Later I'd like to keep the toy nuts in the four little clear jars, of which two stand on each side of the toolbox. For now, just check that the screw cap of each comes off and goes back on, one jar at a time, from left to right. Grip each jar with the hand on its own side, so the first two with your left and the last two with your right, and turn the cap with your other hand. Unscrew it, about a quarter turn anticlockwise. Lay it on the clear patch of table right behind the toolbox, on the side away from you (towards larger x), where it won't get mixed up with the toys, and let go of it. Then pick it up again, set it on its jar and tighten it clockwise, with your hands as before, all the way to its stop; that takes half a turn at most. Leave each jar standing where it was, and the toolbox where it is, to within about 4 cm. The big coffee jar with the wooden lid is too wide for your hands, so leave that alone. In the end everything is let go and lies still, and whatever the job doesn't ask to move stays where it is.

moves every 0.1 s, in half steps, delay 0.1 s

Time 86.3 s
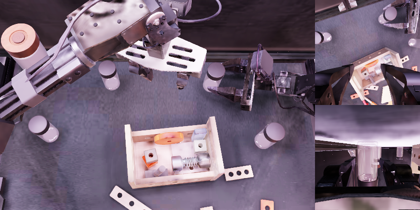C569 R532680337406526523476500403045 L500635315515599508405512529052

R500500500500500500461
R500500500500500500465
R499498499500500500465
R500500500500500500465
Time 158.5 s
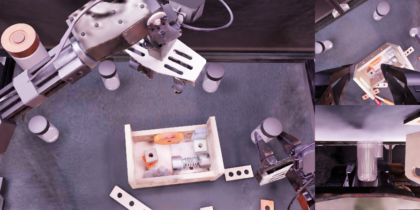C569 R563676299465525590407498465035 L501635315514599507413509549052

R520528497
R516520502
R513516502
R510508502
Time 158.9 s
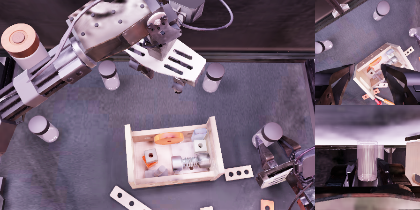C569 R564679299465525590407499464035 L501635315515599507413509549052

R510506502
R510506502
R510506502
R508506500
R510506502
R508506500
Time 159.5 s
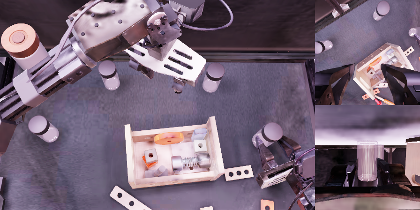C569 R564679299465524591407500464035 L501635315515599507413509549052

R507506501
R507506501
R507506501
R506506500
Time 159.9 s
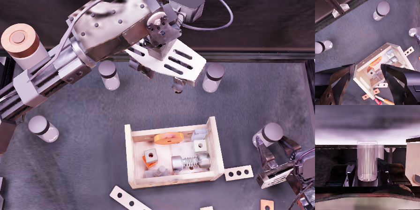C569 R565679299466524591406500465035 L501635315514599507413509549052

R507506501
R506504500
R507506501
R506506500
R506504500
R506504500
R506504500
R504506501499500499519
R504506501499500499519
R504504501499500499516
R501496501
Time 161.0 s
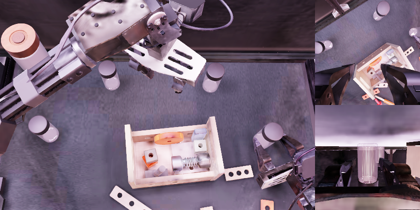C569 R565681299466526590406500465050 L501635315514599507413509549052

R501496501
R504496501
R504496501
R506490492
R507486479
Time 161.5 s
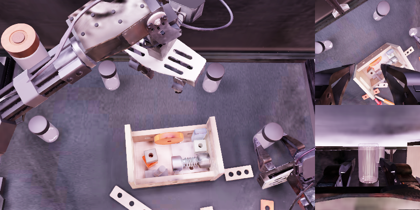C569 R566680299467526591406500465052 L501635315514599507413509549052

R513480456
R518478438
R518470441
R516466451
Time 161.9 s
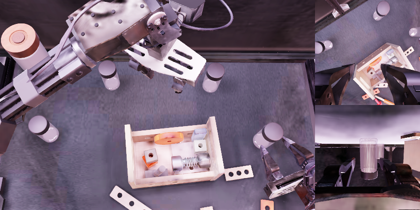C569 R568676290465525590407500464052 L501635315514599507413509549052

R516470465
R514474472
R509484483
R503494492
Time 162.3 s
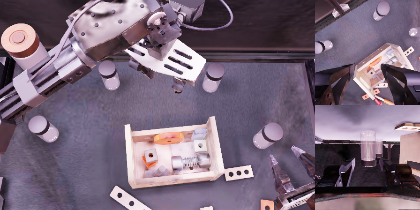C569 R571671286466525591406499465052 L501635315514599507413509549052

hold
hold
R497500497
R497500497
R496500496
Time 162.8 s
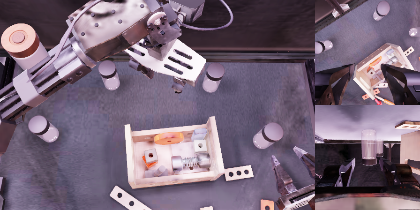C569 R571671286467525591406499466052 L501635315514599507413509549052

hold
hold
hold
hold
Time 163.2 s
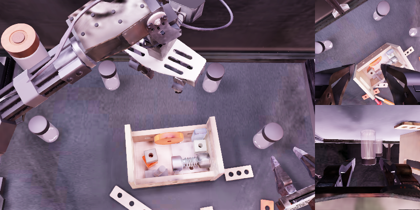C569 R571671285466525591406500465052 L501635315514599507413509549052

hold
hold
hold
hold
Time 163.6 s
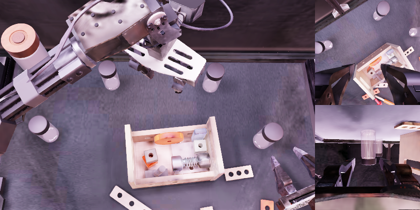C569 R571671285466525591406500465052 L501635315514599507413509549052

hold
hold
hold
hold
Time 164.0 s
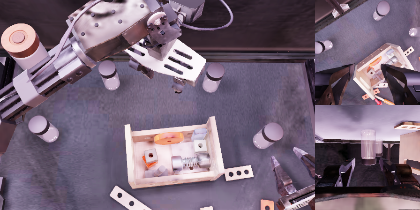C569 R571671285466525591406500465052 L501635315514599507413509549052

hold
hold
hold
hold
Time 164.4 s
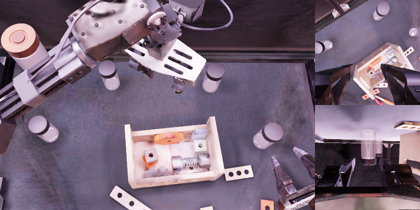C569 R571671285466525591406500465052 L501635315514599507413509549052

done
